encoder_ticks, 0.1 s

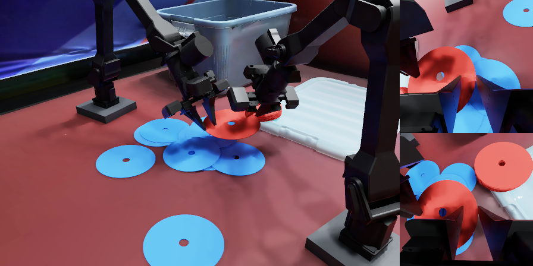R joints -18 100 61 -18 -5 3, 171 -45 96, 15 52 -84, 89 -44 -11, 27. L joints -2 99 55 -9 4 25, 54 9 88, 3 -60 -80, -95 23 -21, 26. Camera -516 -527 499, 62 62 -49, 71 -71 0
1845,3189,2737,1843,1989,2084,27,2020,3177,2675,1951,2088,2333,26

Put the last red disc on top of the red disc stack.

1755,3310,2902,1783,1923,2004,26,2167,3168,2668,1947,2160,2448,26
